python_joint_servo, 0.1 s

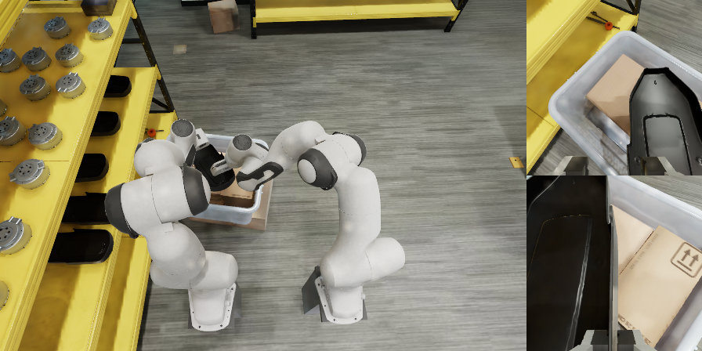R joints 12 39 25 -114 -36 165 81, 502 172 95, 20 25 -95, 48 -87 -13, 5. L joints -5 1 17 -145 26 161 4, 501 348 214, 26 20 -94, 49 -87 -5, 34. Camera -196 50 1261, 49 -2 -87, -5 -100 -1
right.servo_j([0.211, 0.686, 0.440, -1.985, -0.633, 2.883, 1.410])
right.gripper.move(0.005)
left.servo_j([-0.087, 0.019, 0.293, -2.529, 0.458, 2.816, 0.065])
left.gripper.move(0.034)

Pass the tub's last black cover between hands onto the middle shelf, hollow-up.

right.servo_j([0.189, 0.677, 0.461, -1.993, -0.627, 2.900, 1.383])
right.gripper.move(0.000)
left.servo_j([-0.102, -0.002, 0.281, -2.530, 0.525, 2.780, -0.020])
left.gripper.move(0.036)
